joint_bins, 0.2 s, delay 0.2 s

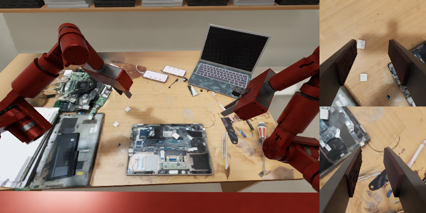R joints 148 -91 -81 -100 18 144 -42, 457 -246 155, 24 31 -92, 80 -60 1, 26. L joints -145 -89 142 -92 -42 102 -35, 557 150 139, 23 -24 -94, -50 -86 10, 39. Torso joints 577. Base. Head 0 52. Camera 113 0 605, 63 0 -78, 0 -100 0

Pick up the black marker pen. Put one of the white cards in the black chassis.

128 128 128 128 128 128 128 71 139 134 135 135 136 110 149 106 128 128 128 128 128 128
